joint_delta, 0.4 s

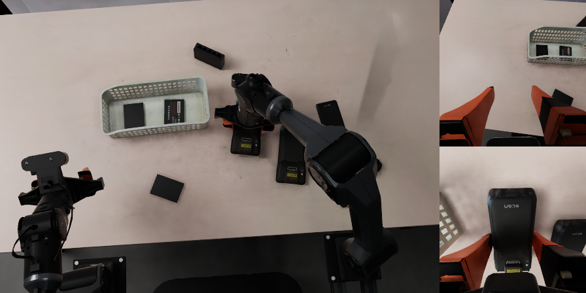R joints 32 123 -82 1 55 40, 340 -88 36, -2 0 -100, -20 -98 1, 70. L joints 4 51 -29 -1 39 3, 222 319 167, 57 6 -82, 9 -100 -1, 67. Camera 2 17 1105, 26 -3 -96, -10 -99 0

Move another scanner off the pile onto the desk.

R501504505499487502479 L500500500500500500501
